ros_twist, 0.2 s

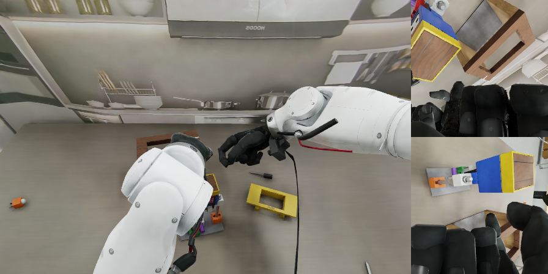R 491 -56 225, -61 78 -14, -46 -20 87, 18, tips -17 -135 176, -16 -165 176, -15 -132 119, 0 -126 108, 13 -127 98. L 428 19 255, 3 -22 -98, 98 18 -1, 52, tips -25 122 193, -22 187 189, -9 142 118, 2 139 106, 16 129 87. Camera 96 -6 694, 72 1 -69, 3 -100 1

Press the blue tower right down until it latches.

right_twist: {linear: {x: 0.005, y: -0.092, z: -0.088}, angular: {x: -0.36, y: -0.53, z: -0.09}}
right_gripper: {position: 0.061}
right_thumb: {thumb_x: -0.096, thumb_y: 0.091, thumb_z: 0.030}
right_index: {index_x: -0.074, index_y: -0.110, index_z: 0.039}
right_middle: {middle_x: 0.000, middle_y: 0.000, middle_z: 0.000}
right_ring: {ring_x: 0.000, ring_y: 0.000, ring_z: 0.000}
right_little: {little_x: 0.000, little_y: 0.000, little_z: 0.000}
left_twist: {linear: {x: -0.019, y: -0.016, z: -0.004}, angular: {x: -0.38, y: 0.07, z: -0.12}}
left_gripper: {position: 0.029}
left_thumb: {thumb_x: 0.063, thumb_y: 0.064, thumb_z: -0.017}
left_index: {index_x: 0.049, index_y: -0.059, index_z: -0.025}
left_middle: {middle_x: 0.000, middle_y: 0.000, middle_z: 0.000}
left_ring: {ring_x: 0.000, ring_y: 0.000, ring_z: 0.000}
left_little: {little_x: 0.000, little_y: 0.000, little_z: 0.000}
